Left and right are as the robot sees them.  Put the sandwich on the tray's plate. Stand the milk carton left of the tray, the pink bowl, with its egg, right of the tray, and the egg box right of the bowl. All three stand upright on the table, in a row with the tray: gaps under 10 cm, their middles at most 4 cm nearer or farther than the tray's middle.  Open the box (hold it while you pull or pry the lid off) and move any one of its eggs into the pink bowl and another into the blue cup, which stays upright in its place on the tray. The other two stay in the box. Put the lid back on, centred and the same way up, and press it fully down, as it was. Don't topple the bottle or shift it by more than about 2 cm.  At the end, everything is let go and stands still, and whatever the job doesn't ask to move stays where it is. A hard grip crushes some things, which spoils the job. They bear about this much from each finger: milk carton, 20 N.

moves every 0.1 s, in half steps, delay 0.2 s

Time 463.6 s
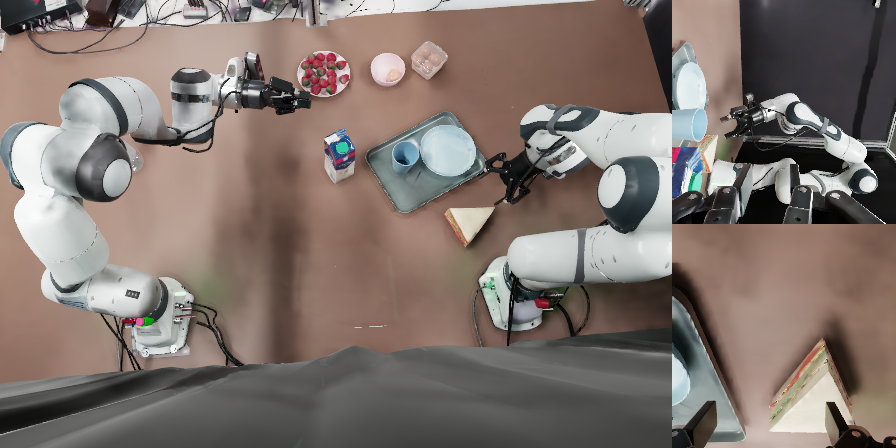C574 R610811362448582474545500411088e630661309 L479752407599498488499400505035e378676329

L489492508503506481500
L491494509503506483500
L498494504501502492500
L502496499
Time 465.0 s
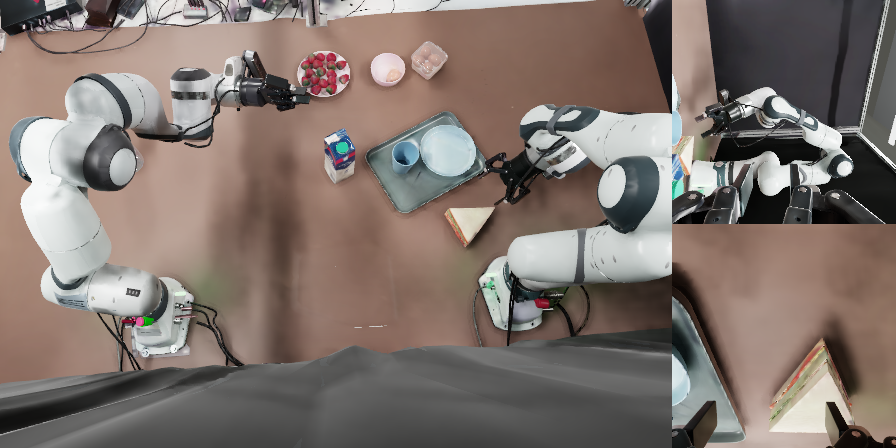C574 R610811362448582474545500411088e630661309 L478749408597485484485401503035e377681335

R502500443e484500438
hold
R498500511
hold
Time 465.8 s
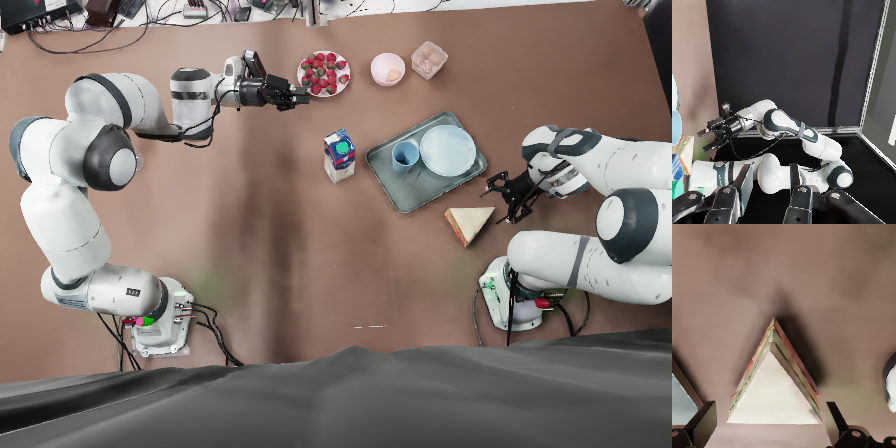C574 R610811348449582474545500411088e627660296 L478749408597485484485401503035e377681335

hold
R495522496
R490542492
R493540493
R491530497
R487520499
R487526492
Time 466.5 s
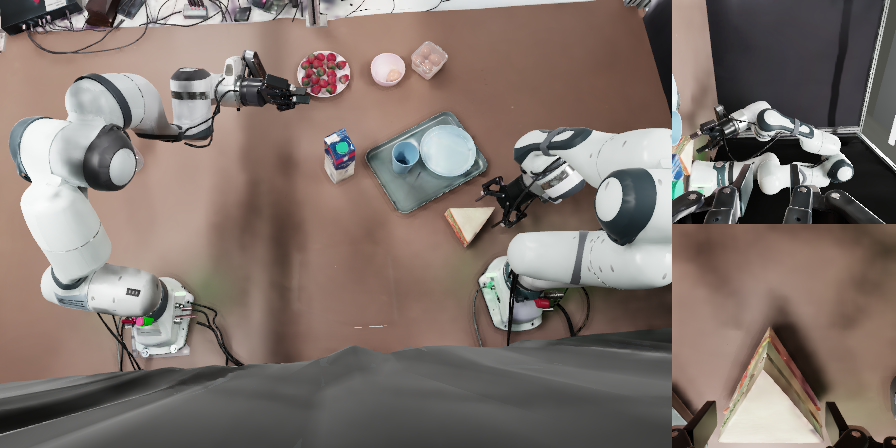C574 R609817346449582473545499411088e628660304 L478749408597485484485401503035e377681335

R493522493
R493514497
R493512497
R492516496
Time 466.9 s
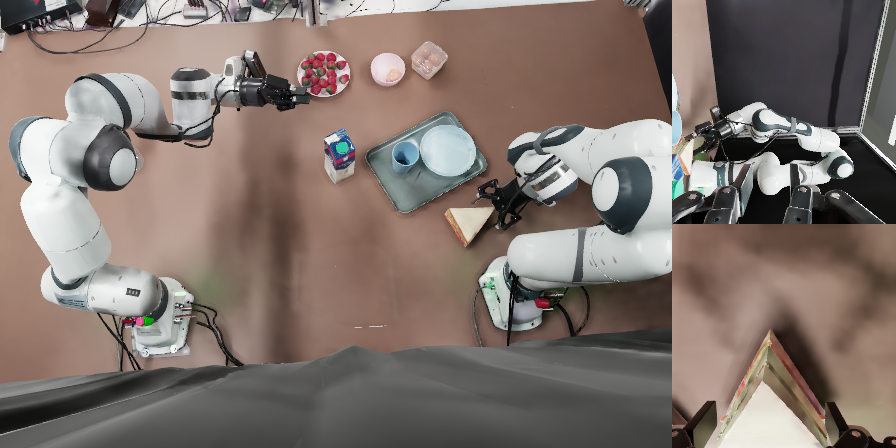C574 R606821345448582474545500411088e628661310 L478749408597485484485401503035e377681335

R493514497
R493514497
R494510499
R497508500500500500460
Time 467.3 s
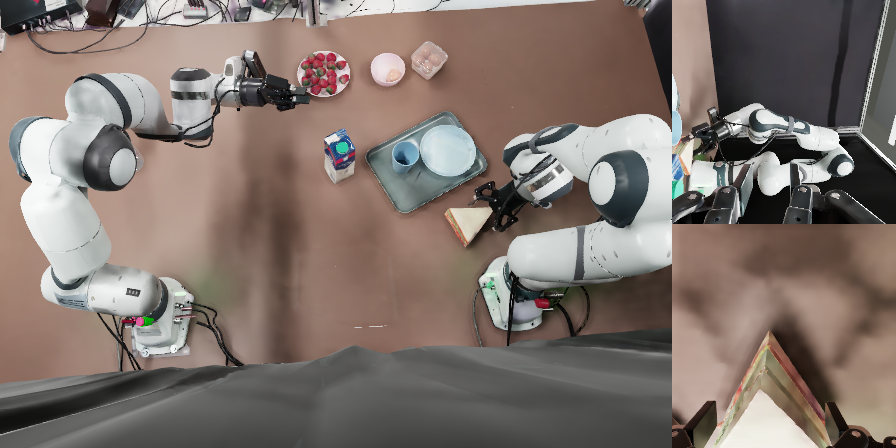C574 R605823345448582474545500411088e627661314 L478749408597485484485401503035e377681335

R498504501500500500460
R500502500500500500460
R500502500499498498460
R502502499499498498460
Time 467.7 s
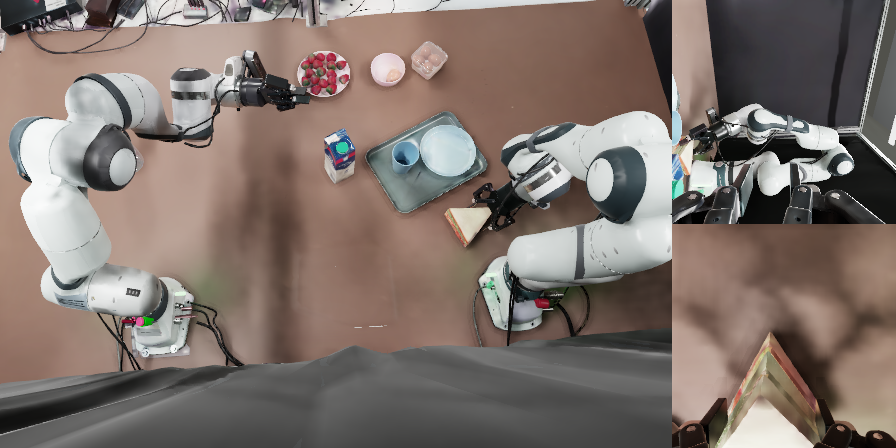C574 R604824345448582474545500411074e627662315 L478749408598485484485401503035e377681335

R502502499499500498460
R502502499500500500460
R502502499500500500460
hold
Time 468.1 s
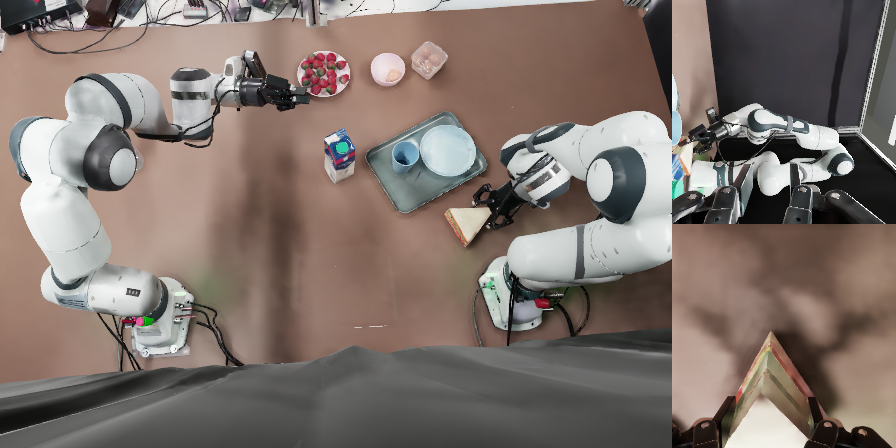C574 R604824345449582474545500411061e627662315 L478749408598485484485401503035e377681335

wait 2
R502474499
R502448499
R493414517
R485402535
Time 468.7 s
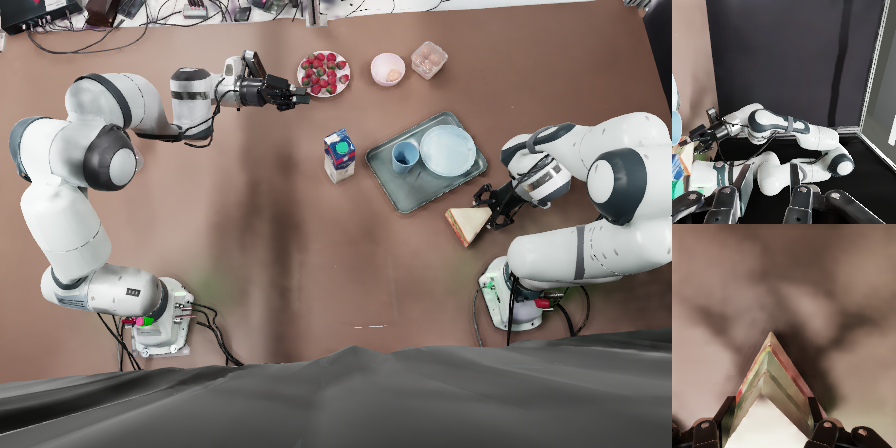C574 R605822345449582473546500411061e627662312 L478749408597485484485401503035e377681335

R482426544
R487452544
R494484523
R497494507
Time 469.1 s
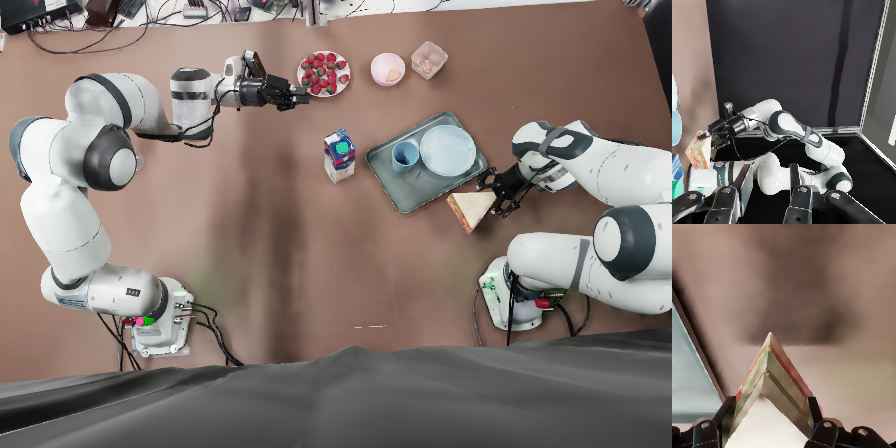C574 R602806351449582475545501411061e625660290 L478749408598485484485401503035e377681335

R499498496
hold
hold
hold
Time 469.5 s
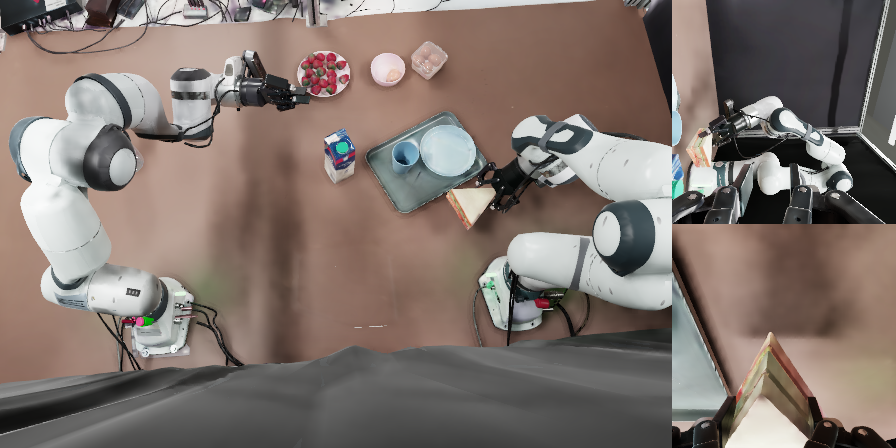C574 R602805354449582474545500411061e625660292 L478749408597485484485401503035e377681335

hold
hold
hold
hold
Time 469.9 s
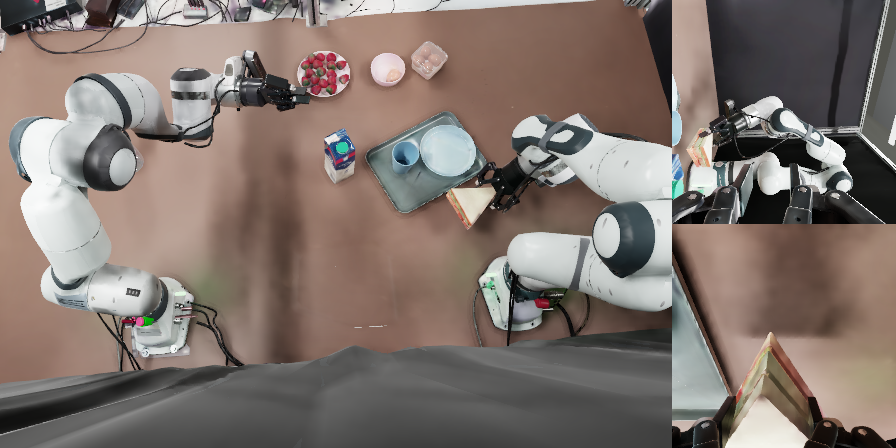C574 R601804354449582474545500411061e625660292 L478749408597485484485401503035e377681335

R498498504500498500490e500500503
R498496514502488499490e501498519
R495492531502476499490e501498540
R489490547500468500490e504498568
R485490559500460503490e505500587
R484490567501452502490e500506595
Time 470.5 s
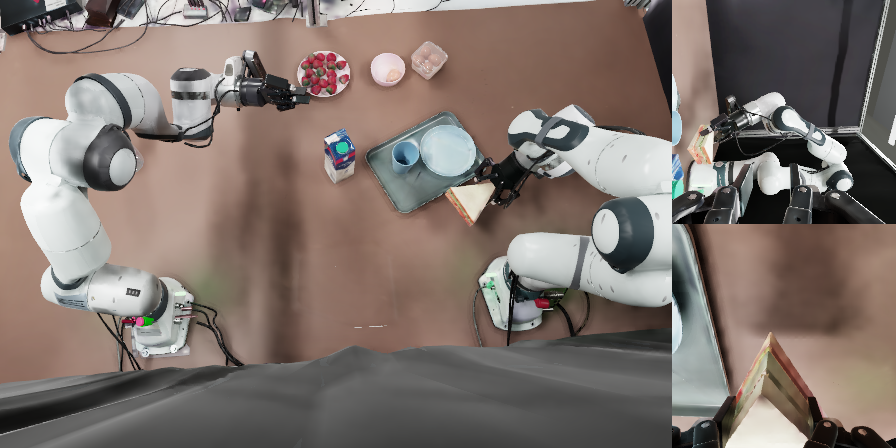C574 R601803358453583469556501417061e625660296 L478749408597485484485401503035e377681335

R479494575500446500490e498514602
R476500580499442498490e493522609
R476508585497442500490e490530615
R477514586497444500490e487538611
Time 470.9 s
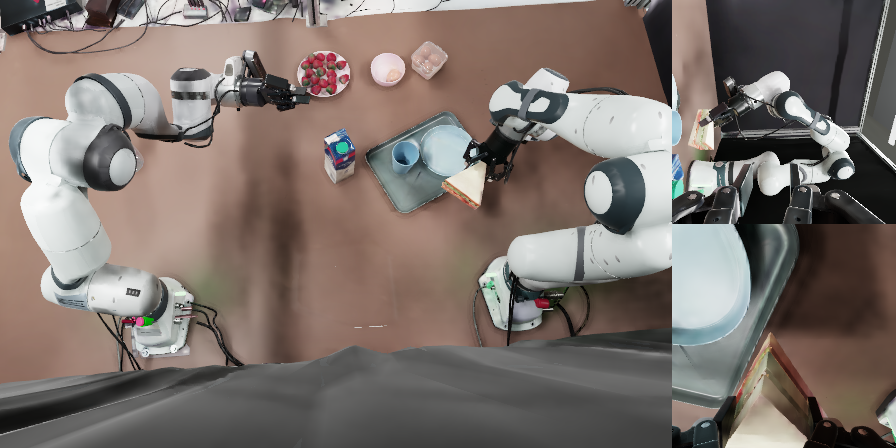C574 R597801371467583455583502444061e625662315 L478749408597485484485401503035e377681335

R477518586497446500490e483546605
R475522583497448500490e480550597
R476526578497452500490e477554586
R477528572499456498490e478554576
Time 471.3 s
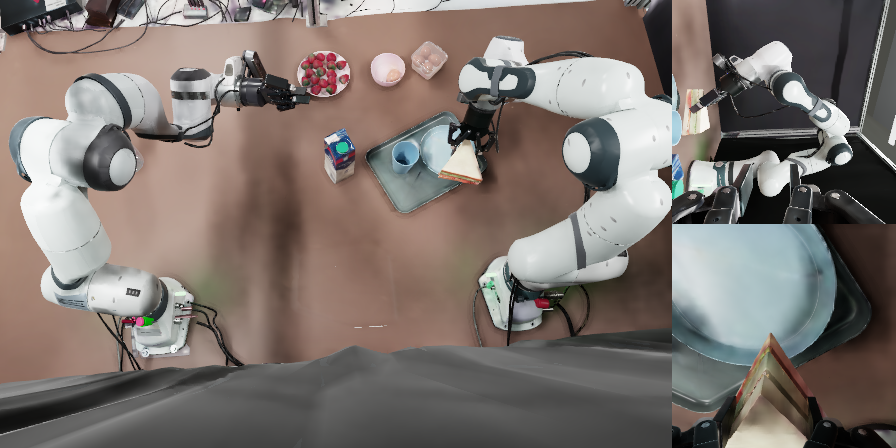C574 R592804389489583445599501483061e622670337 L478749408598485484485401503035e377681335

R480526563499464498490e480550563
R483522549499472498490e481544550
R489518537499480498490e486536536
R493512522499488498490e492522523
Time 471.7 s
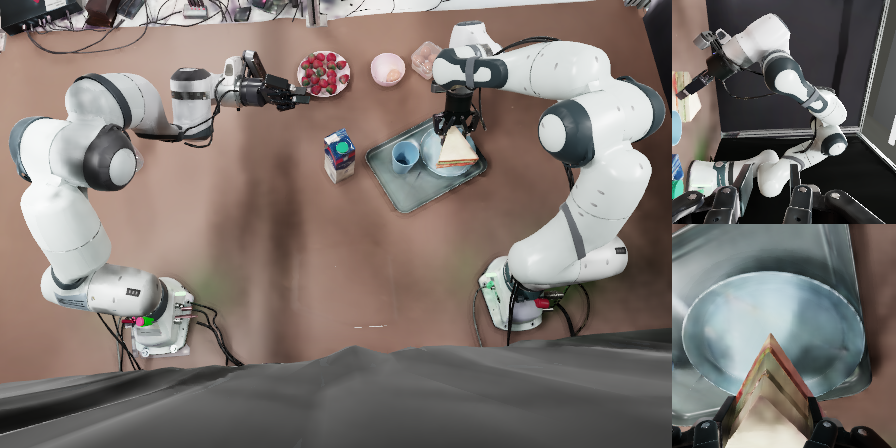C574 R588809403507582444599501513060e618680351 L478749408598485484485401503035e377681335

R496506508e495512511
hold
hold
hold
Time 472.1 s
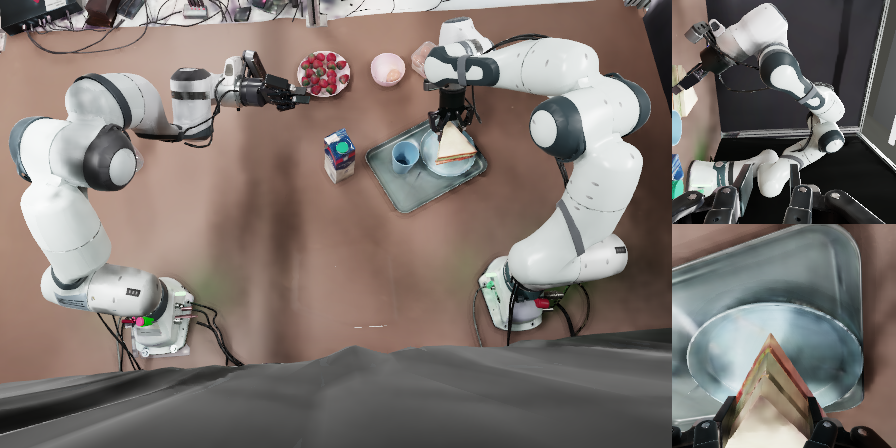C574 R587811407512582444598500520060e616684355 L478749408598485484485401503035e377681335

hold
R502516499
R502528499
R501530502
R501522502
R500514503
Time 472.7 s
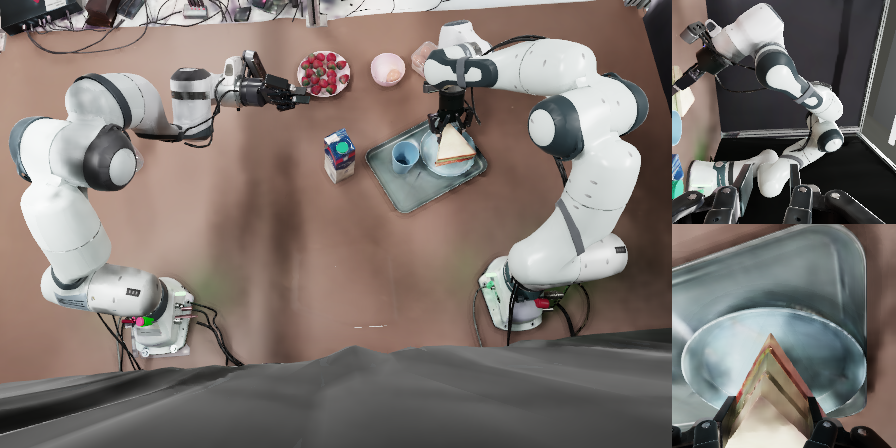C574 R587815406512582444598500521060e616685356 L478749408598485484485401503035e377681335

R498514501
R498514501
R500514503
R500514503
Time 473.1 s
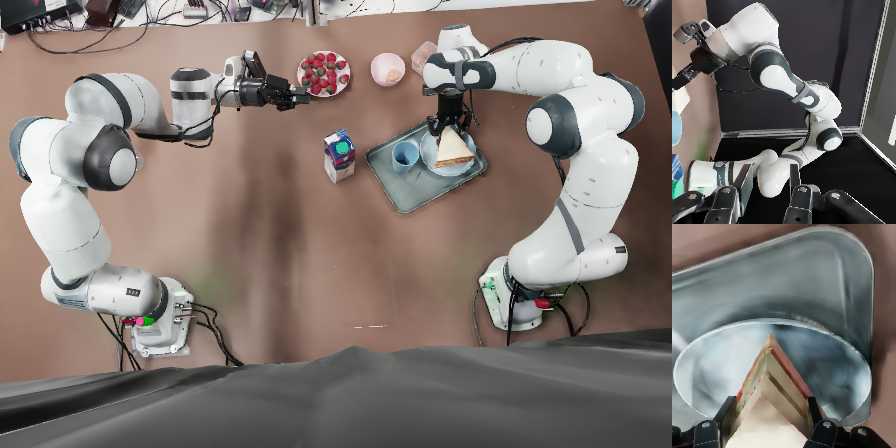C574 R587818406512582444598500521060e616687358 L478749408598485484485401503035e377681335

R501514502
R500508503500500500516
R500504503500500500516
R500504503500500500516
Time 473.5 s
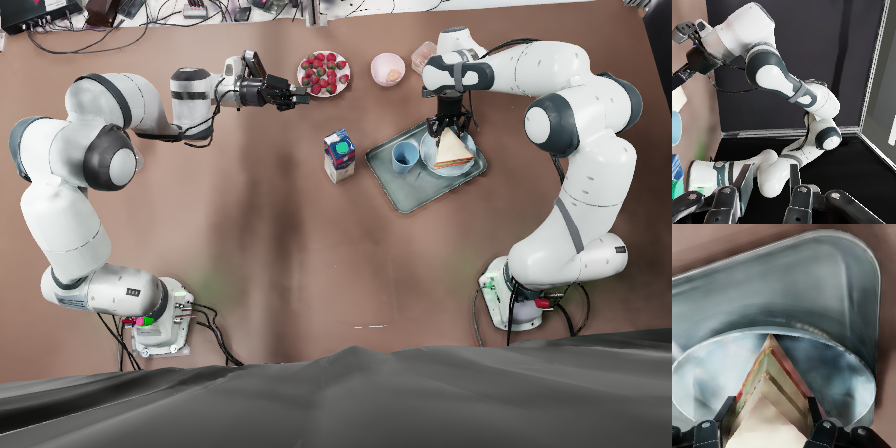C574 R587820406512582444598500521060e616688359 L478749408598485484485401503035e377681335

R500502500500500500509
hold
hold
R498478501
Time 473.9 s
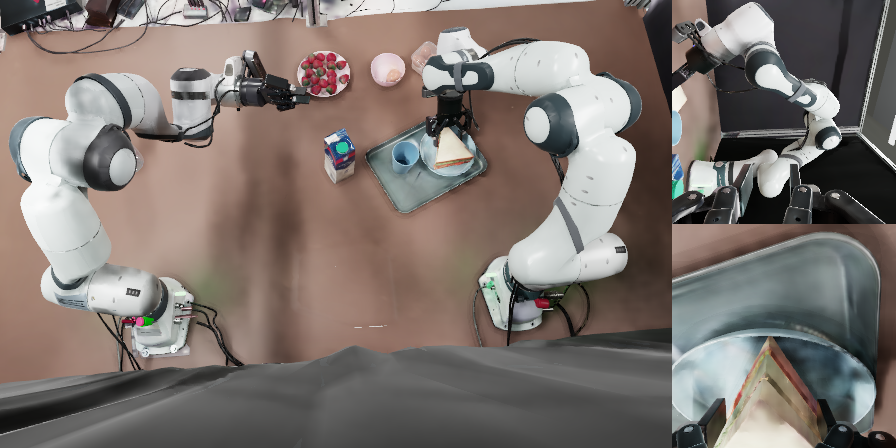C574 R587820406512582443598500521076e616688358 L478749408598485484485401503035e377681335

R500456500
R499436498500500500460
R498438497500500500460
R498458497498500501460
R497472500498500501460
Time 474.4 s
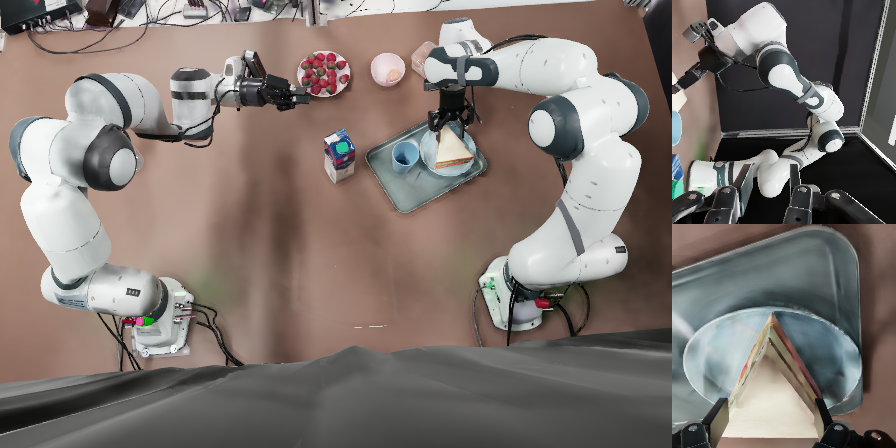C574 R587811407512582444598500521067e616684355 L478749408598485484485401503035e377681335

R483470514498500501469
R469456529500500500479
R464456532500502500489
R469468526
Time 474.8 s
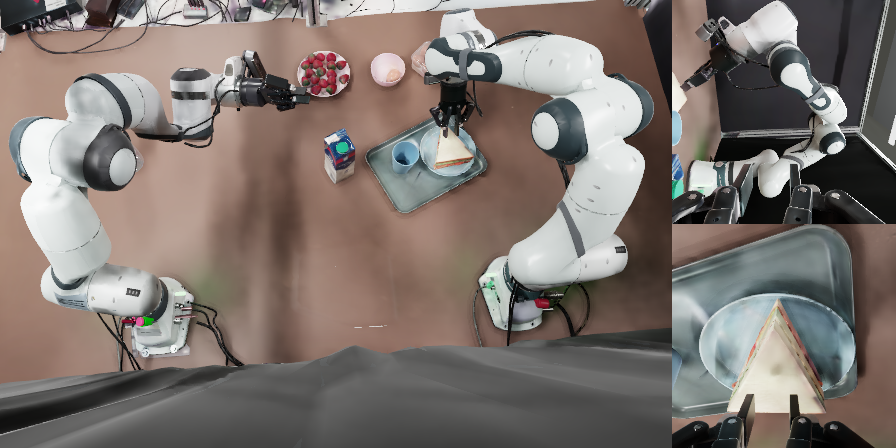C574 R585803409512582444598500521026e616683354 L478749408598485484485401503035e377681335

R485490513
R495498503
hold
hold
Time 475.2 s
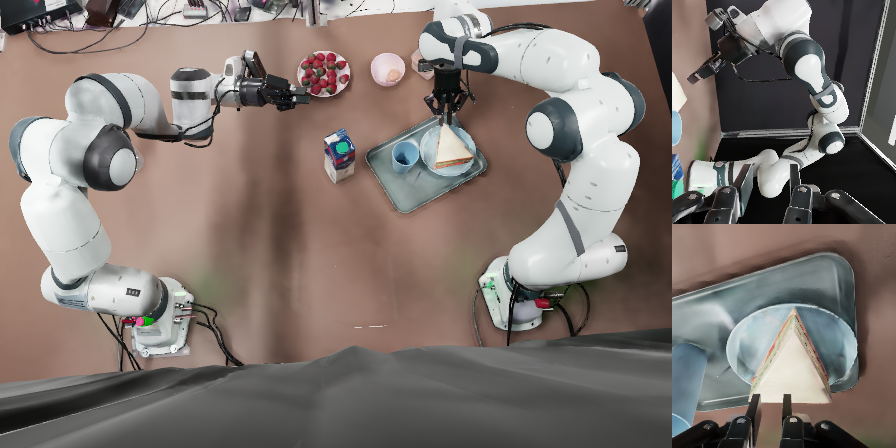C574 R580798414512582444598500521021e614685355 L478749408598485484485401503035e377681335

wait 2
R490506517504498502500e495508506
R461524564517490503500e477526519
R422544623533480506500e451552534
R384556659546472507500e424576541
R362552669552466508500e411588533
